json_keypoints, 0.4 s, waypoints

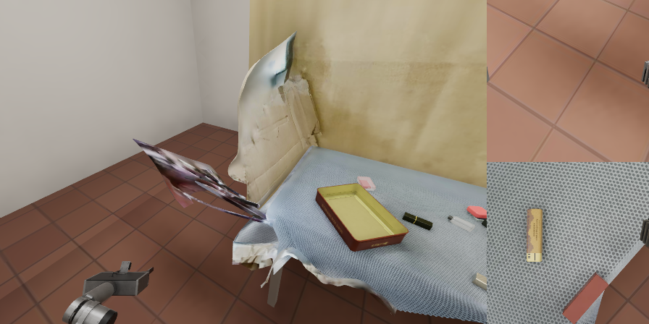R 292 -838 163, 17 -41 -90, -98 -16 -12, 92. L 589 395 -228, 73 2 -69, 2 -100 -1, 92. Base. Head 0 32. Camera 135 -2 539, 85 1 -53, 1 -100 0
{"right": {"points": [271.2, -789.2, 270.7, 347.0, -828.8, 169.6, 237.3, -847.1, 156.6]}, "left": {"points": [501.6, 393.3, -145.7, 589.8, 339.5, -228.6, 587.9, 451.4, -227.6]}, "base": [0.0, 0.0, 0.000], "head": [0.000, 0.556]}

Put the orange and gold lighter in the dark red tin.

{"right": {"points": [271.1, -789.4, 270.9, 346.9, -829.0, 169.9, 237.2, -847.4, 156.8]}, "left": {"points": [501.5, 393.3, -145.8, 589.6, 339.5, -228.8, 587.7, 451.5, -227.8]}, "base": [16.6, 5.1, 0.035]}
